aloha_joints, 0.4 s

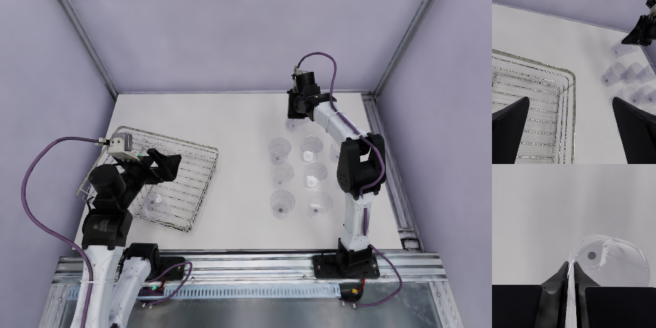R joints 14 119 100 -28 1 13, 524 -163 138, 68 16 -72, 8 -99 -15, 6. L joints -3 30 42 -22 16 -21, 239 232 295, 93 -32 -16, -24 -89 40, 90. Camera -177 5 960, 51 0 -86, -1 -100 -1
[-0.048, 0.516, 0.727, -0.382, 0.280, -0.371, 1.00, 0.248, 2.076, 1.754, -0.490, 0.017, 0.226, 0.07]

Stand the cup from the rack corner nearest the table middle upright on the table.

[0.010, 0.329, 0.575, -0.777, 0.034, 0.099, 1.00, 0.224, 2.178, 1.825, -0.581, 0.110, 0.040, 0.00]
